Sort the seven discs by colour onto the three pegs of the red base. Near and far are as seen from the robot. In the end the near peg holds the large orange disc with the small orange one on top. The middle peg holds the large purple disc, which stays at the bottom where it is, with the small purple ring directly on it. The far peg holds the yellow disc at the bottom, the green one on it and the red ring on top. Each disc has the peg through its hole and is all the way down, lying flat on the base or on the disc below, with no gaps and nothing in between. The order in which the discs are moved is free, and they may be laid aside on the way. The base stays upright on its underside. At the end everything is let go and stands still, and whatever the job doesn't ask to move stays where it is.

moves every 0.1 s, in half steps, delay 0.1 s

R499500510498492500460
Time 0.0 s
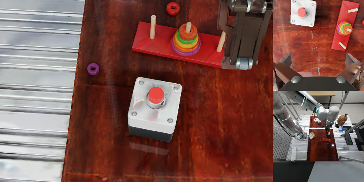C563 R524594316500600502494502400095e629443314

R495500518496482500460
R490510539496470500460
R485520555498460500474
R486544569500454500493
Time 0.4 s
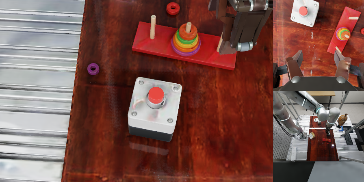C563 R522596322500600499519500402054e626444315

R485562575500448500500
R493580577502450498500
R495590574502452498500
R498590560500460496500
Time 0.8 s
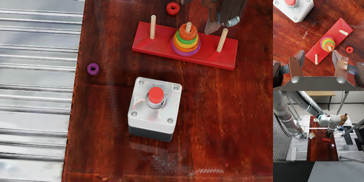C563 R518611338498600500560501420054e614448318

R503586548500470496500
R500564526500484498500
R504546508
R502524500
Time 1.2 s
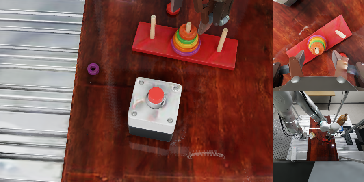C563 R518621343499600500568500427054e606452321

R502510498
hold
hold
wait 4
R502500502500500500472
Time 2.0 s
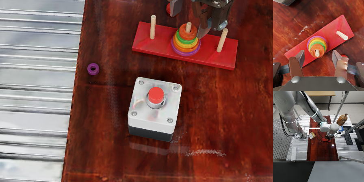C563 R518622343499600500568500427054e604453321

R504500502500500500472
R506500502500500500473
R506500502500500500490
R504502502
